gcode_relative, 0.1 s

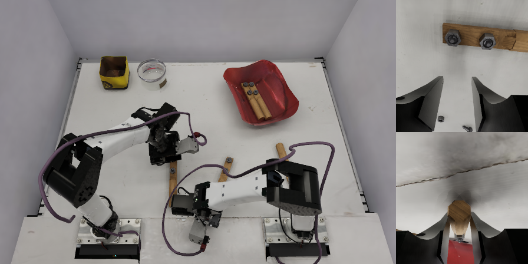R 107 -48 25, 20 -15 -97, 35 94 -7, 27. L 243 148 68, 5 -19 -98, -99 -11 -3, 42. Camera -164 18 978, 49 0 -87, -1 -100 0

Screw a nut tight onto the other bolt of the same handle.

T1 G91 G1 X1.7 Y-6.6 Z-5.2 A-0.1 B0.1 C-0.8 S0.0
T2 G91 G1 X5.1 Y13.5 Z-1.0 A-1.5 B0.0 C1.3 S43.3
